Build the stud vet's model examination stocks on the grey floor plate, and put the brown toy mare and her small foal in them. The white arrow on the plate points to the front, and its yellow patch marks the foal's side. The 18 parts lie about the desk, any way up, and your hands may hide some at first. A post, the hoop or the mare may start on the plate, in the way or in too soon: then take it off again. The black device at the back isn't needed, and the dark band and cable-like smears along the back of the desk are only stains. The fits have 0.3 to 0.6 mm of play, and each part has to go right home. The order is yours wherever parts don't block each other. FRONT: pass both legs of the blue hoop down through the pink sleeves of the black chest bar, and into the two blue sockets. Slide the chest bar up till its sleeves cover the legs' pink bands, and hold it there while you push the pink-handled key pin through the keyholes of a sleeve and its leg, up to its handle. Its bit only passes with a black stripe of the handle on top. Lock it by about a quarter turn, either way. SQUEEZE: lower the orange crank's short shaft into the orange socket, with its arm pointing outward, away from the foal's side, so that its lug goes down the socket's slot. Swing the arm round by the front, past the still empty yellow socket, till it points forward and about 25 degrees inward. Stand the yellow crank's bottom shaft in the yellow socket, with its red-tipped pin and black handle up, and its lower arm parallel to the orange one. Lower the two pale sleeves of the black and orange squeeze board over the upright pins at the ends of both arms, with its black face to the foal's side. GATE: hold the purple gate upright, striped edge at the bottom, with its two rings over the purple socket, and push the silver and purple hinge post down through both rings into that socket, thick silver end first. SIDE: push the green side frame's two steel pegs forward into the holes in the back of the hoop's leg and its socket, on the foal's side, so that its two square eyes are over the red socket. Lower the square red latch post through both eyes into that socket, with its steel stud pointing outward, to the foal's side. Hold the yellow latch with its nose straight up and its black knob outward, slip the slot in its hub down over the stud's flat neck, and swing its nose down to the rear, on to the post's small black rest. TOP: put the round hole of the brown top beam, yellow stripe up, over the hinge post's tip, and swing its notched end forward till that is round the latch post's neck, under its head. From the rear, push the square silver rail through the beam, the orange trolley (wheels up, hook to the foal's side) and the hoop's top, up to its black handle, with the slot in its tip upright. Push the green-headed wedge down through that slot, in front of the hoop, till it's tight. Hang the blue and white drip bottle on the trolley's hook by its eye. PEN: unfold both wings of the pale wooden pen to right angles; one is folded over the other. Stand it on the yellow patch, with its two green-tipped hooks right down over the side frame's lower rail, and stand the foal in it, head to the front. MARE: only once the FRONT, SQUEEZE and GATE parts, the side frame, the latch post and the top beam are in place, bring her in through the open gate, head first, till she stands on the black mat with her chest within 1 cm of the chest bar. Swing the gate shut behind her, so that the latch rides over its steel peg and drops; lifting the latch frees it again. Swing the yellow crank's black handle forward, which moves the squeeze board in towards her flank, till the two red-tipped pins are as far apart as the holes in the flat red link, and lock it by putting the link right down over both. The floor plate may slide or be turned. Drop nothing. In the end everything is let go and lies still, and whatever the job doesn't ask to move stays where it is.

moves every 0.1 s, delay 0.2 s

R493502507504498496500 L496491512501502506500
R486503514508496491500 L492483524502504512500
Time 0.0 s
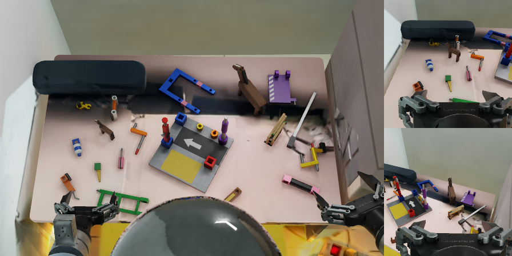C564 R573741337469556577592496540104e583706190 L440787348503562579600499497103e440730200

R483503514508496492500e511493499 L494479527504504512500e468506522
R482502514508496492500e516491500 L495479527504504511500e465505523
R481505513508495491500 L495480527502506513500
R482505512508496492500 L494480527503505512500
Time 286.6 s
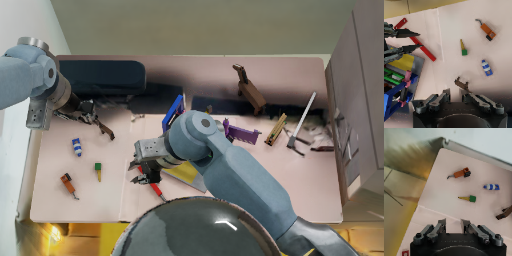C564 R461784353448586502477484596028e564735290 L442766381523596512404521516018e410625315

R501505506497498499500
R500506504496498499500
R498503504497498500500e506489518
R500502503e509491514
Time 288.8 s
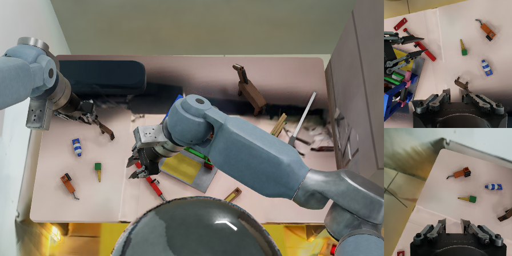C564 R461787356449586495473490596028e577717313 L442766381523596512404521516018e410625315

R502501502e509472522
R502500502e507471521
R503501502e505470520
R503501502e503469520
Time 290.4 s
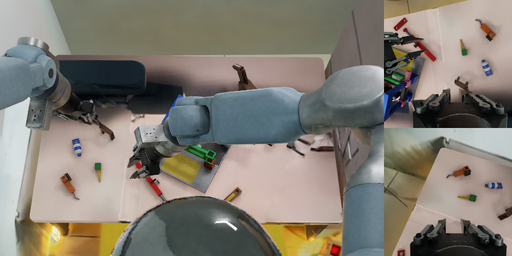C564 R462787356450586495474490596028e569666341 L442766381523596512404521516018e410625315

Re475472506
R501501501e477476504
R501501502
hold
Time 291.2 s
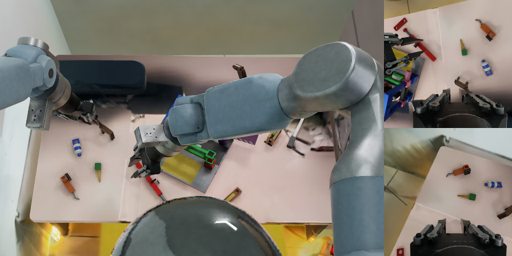C564 R462787357451587498476489596028e561656343 L442766381523596512404521516018e410625315

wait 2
R504502496500508498500
R508504493499516496500
R509502485497517496500
R508501485497517497500e520515497
R507495487498517497500e521513496
R507490487498518498500
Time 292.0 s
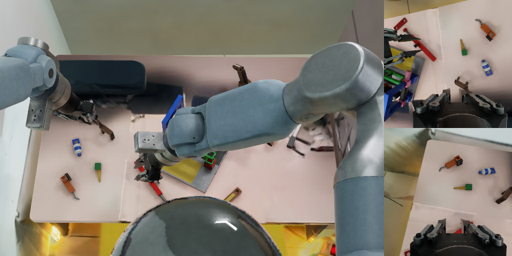C564 R466788356457590507497491600028e564657343 L442766381523596512404521516018e410625315

R505480490499517498500
R508475491499517498500
R505464493500517500500e507478499
R506458495501517500500e503469499
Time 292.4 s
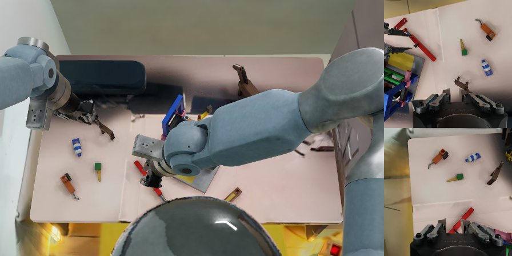C564 R471782353464592517525492597028e571658342 L442766381523596512404521516018e410625315

R508461497503516500500
R507467494502516502500
R509484491503516505500
R508498490505515508500e510511497
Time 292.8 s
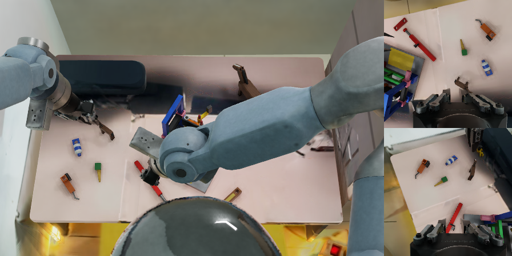C564 R475768352470591528549490586028e574653341 L442766381523596512404521516018e410625315

R511520483503513509500e509525497
R512532484504511509500
R511530486502508506500
R509530485502506505500
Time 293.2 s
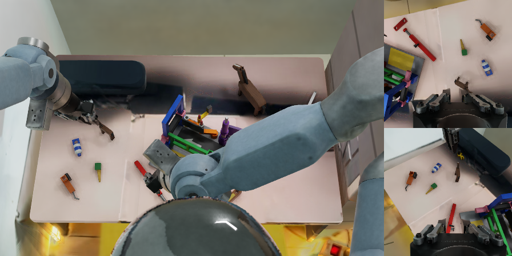C564 R477771351464583543567491573028e578659340 L442766381523596512404521516018e410625315

R507530491504506507500
R512537486502506507500
R509525492502505504500
R508521493502504503500
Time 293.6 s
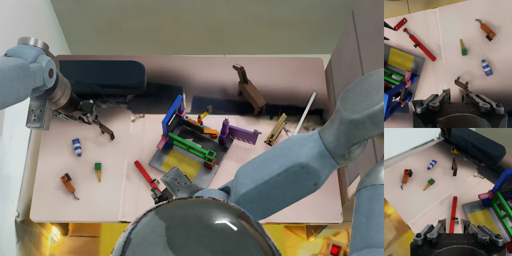C564 R480783347460577549574496567028e579672338 L442766381523596512404521516018e410625315

R503517495502503504500
R506520493501503503500
R504514496502503503500
R504513496501503502500
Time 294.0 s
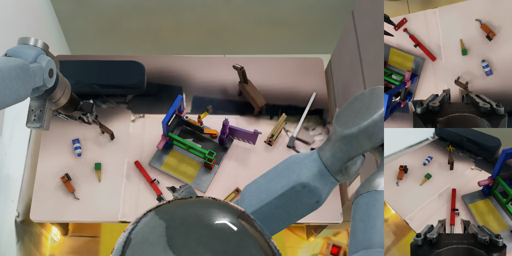C564 R482790345458573554577498563028e580680335 L442766381523596512404521516018e410625315

R502510496
R502508497501501501500
R502507498
R502508496500501501500
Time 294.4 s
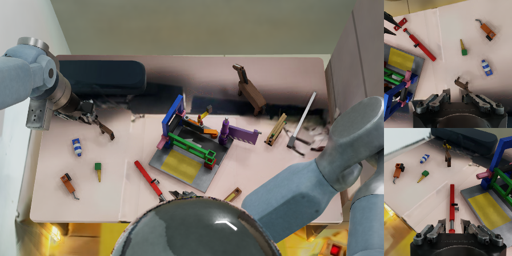C564 R483793344458571556579499561028e580685334 L442766381523596512404521516018e410625315

R501506498501502502500
R501506497
R501505497
hold
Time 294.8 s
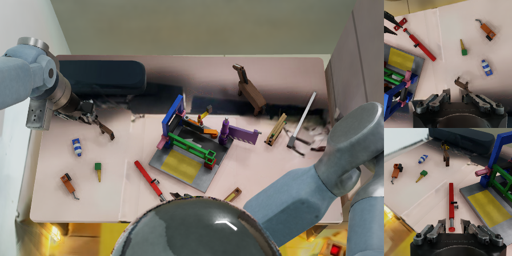C564 R484796343458570557581500559028e580687333 L442766381523596512404521516018e410625315

hold
hold
R496507504502500502500
R493512508504499503500
R495513507503499502500
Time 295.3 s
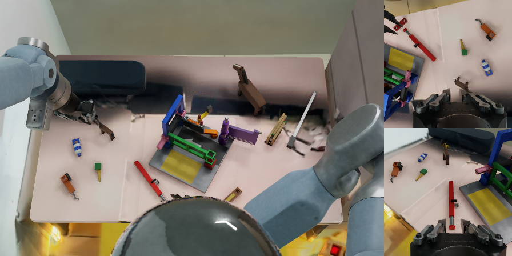C564 R483797344457569558581500559028e579689332 L442766381523596512404521516018e410625315

R496510507503500501500
R495508507503500502500
R497508505
R498507505502500501500
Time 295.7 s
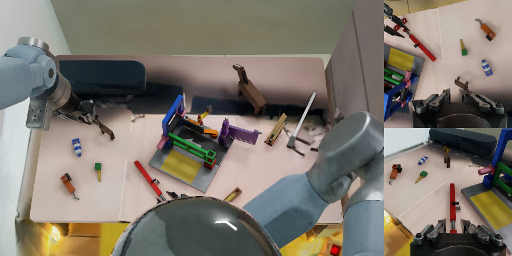C564 R480801347454564561580500560028e577693331 L442766381523596512404521516018e410625315

R498503502
R499503501
R498503503501500501500
R497504504e503509494
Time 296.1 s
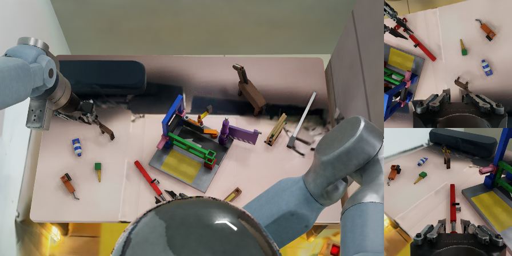C564 R480803349453563563580500560028e576696330 L442766381523596512404521516018e410625315

R497504503501500501500e504509493
R499502504
R500501502501500500472
R499500501501500500472
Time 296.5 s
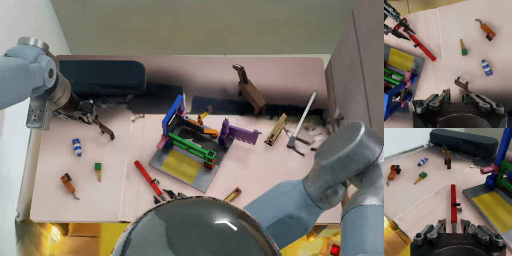C564 R479804349453561563580500560028e576697329 L442766381523596512404521516018e410625315

R500500500500500500482
R500500500499500500489
R500500500499500500489
R500500500500500500489
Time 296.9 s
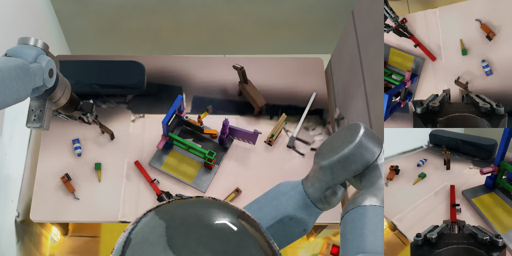C564 R479804350453561564580500560012e576697329 L442766381523596512404521516018e410625315

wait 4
R501486500497500498490
R501471499494500496490
R498459501499495495490
R494457501505490494490
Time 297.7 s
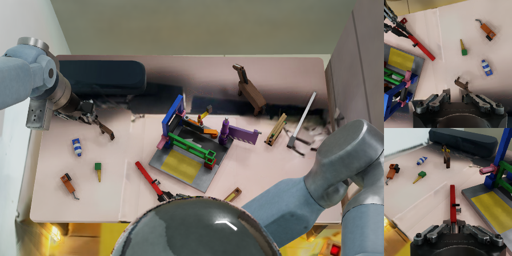C564 R480797349455566561579498561012e577691332 L442766381523596512404521516018e410625315

R498461499508487492490
R499462499509486491490
R500462500510486491490
R499461499510485491490
